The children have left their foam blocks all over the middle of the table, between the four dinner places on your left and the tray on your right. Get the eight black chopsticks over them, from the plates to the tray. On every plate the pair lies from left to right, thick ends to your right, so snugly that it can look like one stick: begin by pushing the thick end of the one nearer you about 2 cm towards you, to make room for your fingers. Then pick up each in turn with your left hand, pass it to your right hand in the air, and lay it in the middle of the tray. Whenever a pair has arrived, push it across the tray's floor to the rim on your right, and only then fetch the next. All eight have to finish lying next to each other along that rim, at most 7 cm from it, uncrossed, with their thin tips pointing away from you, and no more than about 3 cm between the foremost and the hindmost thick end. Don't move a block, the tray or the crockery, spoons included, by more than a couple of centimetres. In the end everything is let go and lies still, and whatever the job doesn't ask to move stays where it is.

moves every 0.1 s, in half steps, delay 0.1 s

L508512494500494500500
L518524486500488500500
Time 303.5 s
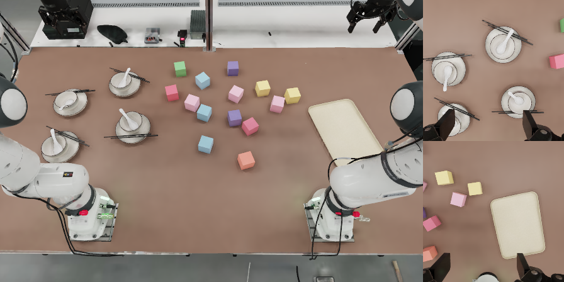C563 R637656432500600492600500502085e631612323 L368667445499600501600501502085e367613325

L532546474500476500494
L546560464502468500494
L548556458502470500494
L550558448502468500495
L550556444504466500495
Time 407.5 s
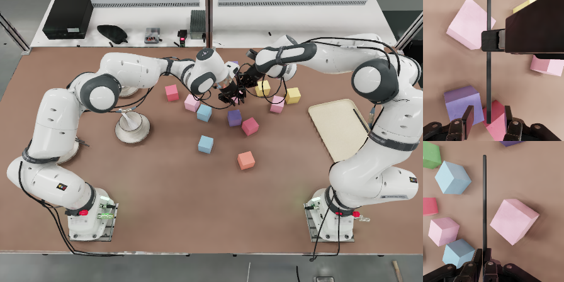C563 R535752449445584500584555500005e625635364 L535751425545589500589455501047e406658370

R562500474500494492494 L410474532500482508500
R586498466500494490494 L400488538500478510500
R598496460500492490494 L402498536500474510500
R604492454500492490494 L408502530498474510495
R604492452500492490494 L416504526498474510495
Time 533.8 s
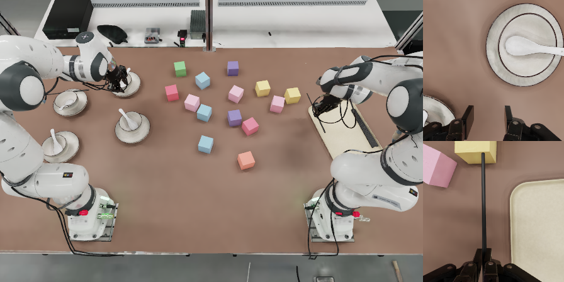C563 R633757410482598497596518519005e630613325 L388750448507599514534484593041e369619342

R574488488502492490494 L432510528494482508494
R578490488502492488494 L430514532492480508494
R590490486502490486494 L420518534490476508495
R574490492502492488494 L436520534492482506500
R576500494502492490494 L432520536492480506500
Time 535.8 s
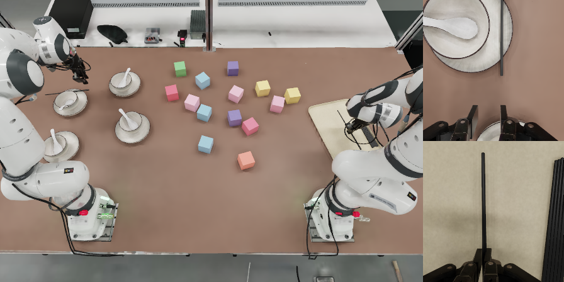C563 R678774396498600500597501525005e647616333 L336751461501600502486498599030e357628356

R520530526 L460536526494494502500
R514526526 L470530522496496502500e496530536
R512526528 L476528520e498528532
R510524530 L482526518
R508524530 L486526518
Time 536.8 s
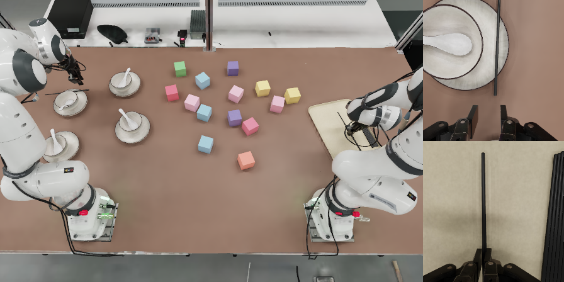C563 R679778396499600500597501525005e650618336 L327756463500600501482499598030e355632361

R506518530 L496520516
R504516526 L496520514
R504514518 L496520514
R504510508 L498518512
R502504502 L498514510
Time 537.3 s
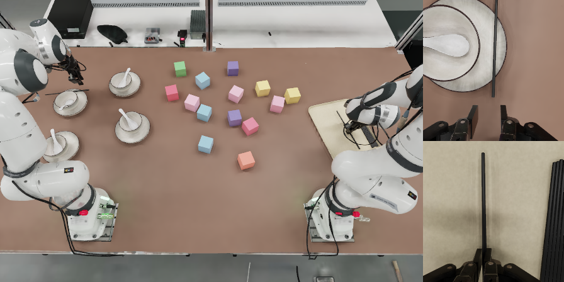C563 R680780399500600500597500525005e652620339 L327757465500600501483499599030e355633362

R502498496 L500508506
R500494496
R498492496 L502496498
R498492496 L502492496
R498492496 L502494494
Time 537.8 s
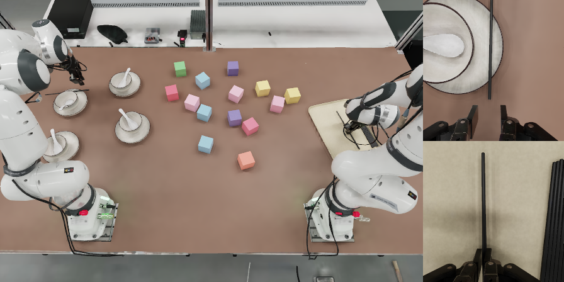C563 R681781400500600500597500525005e653621340 L327759466500600500484500599030e355635364

R498492496 L500494494
R498492496 L500494494
R498492496 L500494494
R498492496 L500494494
R498492496 L500494494
R498494496 L500496494
R498496494 L500496494
R496498494 L502500494
R498500496 L502502494
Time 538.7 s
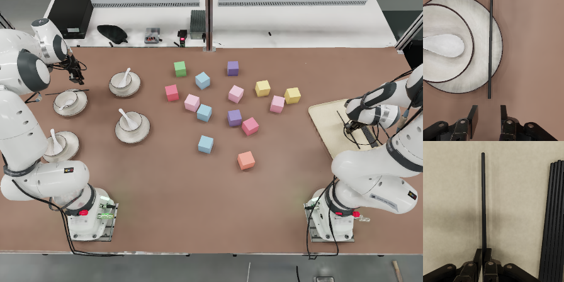C563 R681780400500600500597500525005e652621340 L327758466500600500484500599030e355635364

L502502494
hold
hold
hold
hold
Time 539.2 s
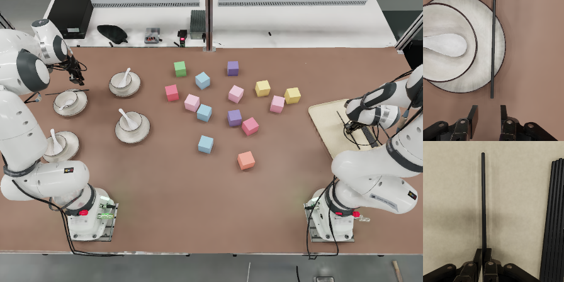C563 R680780399500600500597500525005e652620339 L327758465500600500484501599030e355635363

hold
hold
R500500502500500500518 L500518504
R500500502500500500518 L500534504
R500486502500500500518 L502562504500502500500
R500474502500500500508 L504582506
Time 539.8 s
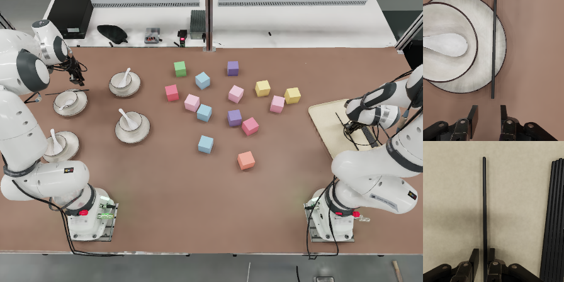C563 R680780399500600500597500525019e652620339 L327759464500600500484500599030e355635364

R500470502 L504584510
R500456498 L504582516
R500452496 L502570518
R500454494 L502556518
R498458492 L502542520
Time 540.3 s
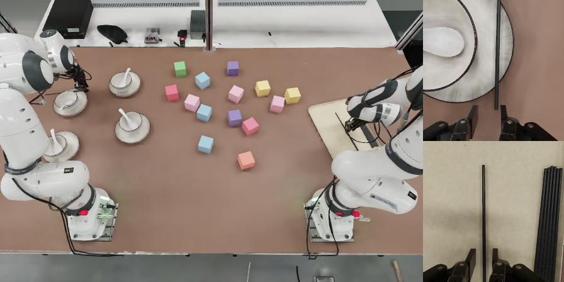C563 R681775400502600500597499525023e649618336 L328771463500600499484501599030e355639367

R498464490 L502534520
R496470490 L502530522
R498474490 L502530522
R498480492 L502528522
R498486492 L498524520
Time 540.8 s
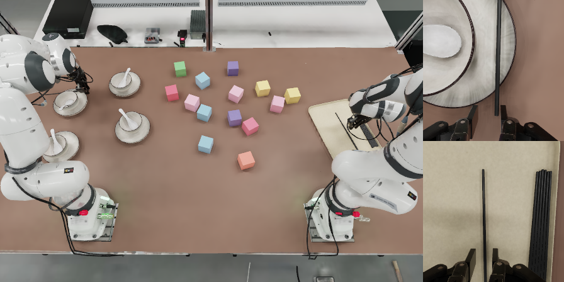C563 R681769400502600500597498524023e645616332 L328774463499600499484501599030e354640369

R496492492 L494522520
R496496492 L490520520502502498496
R496496494 L488518520
R498496494 L488518520502502498488
R498496496 L488518520502502498491
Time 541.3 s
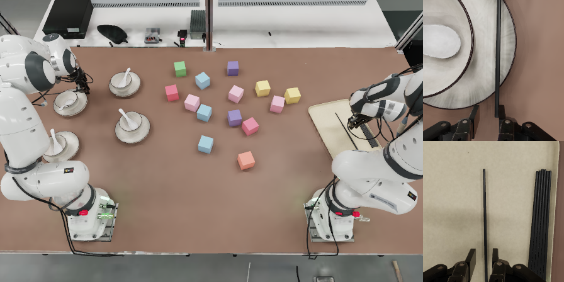C563 R680768400501600500597499524023e644615331 L327775463499600499485501599026e354641369

R500496496 L490518520502500498492
L490518520
L492518518
L496516516
L502510512
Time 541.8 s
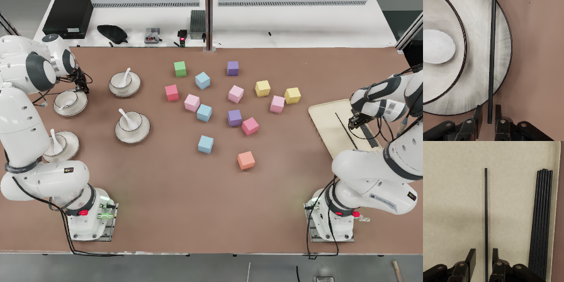C563 R680767399500600500597500525023e644615330 L325776464499600499485501599017e353642370

L506502506
L508496502
L506492498
L504492496
L502494494
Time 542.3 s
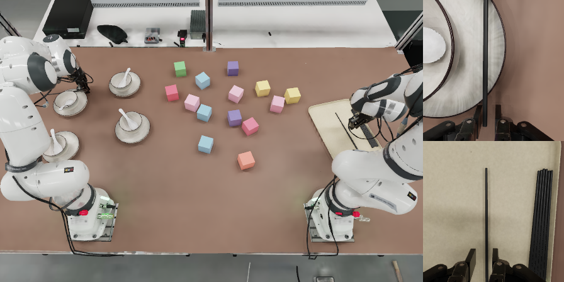C563 R680767399500600500597500525023e644615330 L326778466500600500485500599017e353644371

L502494494
L502494494
L502494494
L502494494
L502494494
L502496492
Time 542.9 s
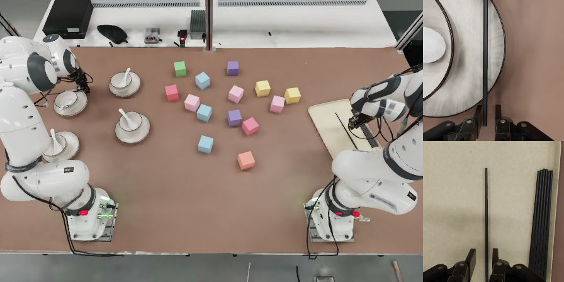C563 R680767399500600500597500525023e644615330 L326778466500600500485500599017e353644371

L502498492
L502500492
L502500492
L502500494
hold
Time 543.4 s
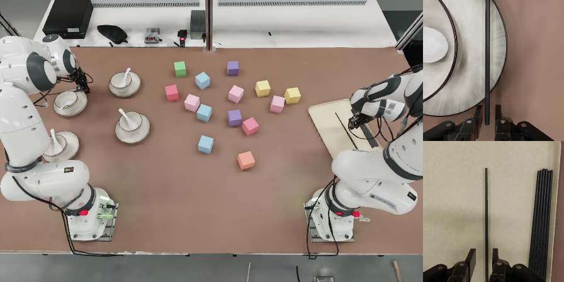C563 R680767399500600500597500525023e644615330 L326777465500600500485500599017e353643371

hold
hold
hold
hold
R484490506500500502505 L500500502500500500482
R470480510500500502505 L500500502500500500482
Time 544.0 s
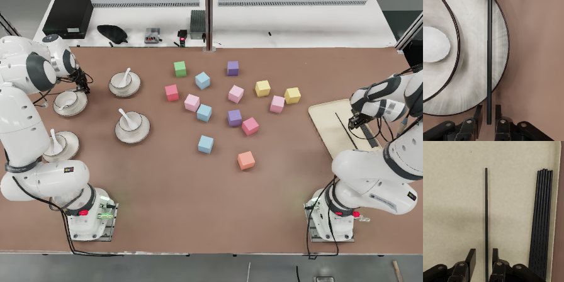C563 R680767399500600500597500525023e643615329 L326777465500600500485500599017e353643371

R446464516498500504513 L500500502500500500484
R430448520498498504509 L500498502500500500494
R438448518500498502508 L500498502500500500494
R434444520500498502508 L498486506500500500494
R430446520500500502507 L498474508
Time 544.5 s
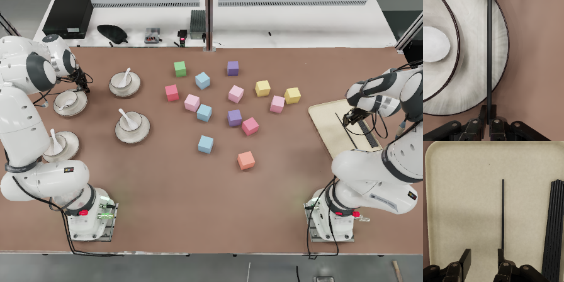C563 R671762402497600499597503525037e639613327 L326777465500600500485500599006e353643371

R440458514500502502507 L498474508
R432462516498502504505 L498466510
R424464518498504504500 L496462514
R436472518498506504500 L496468514
R428474522498506504500 L508462522
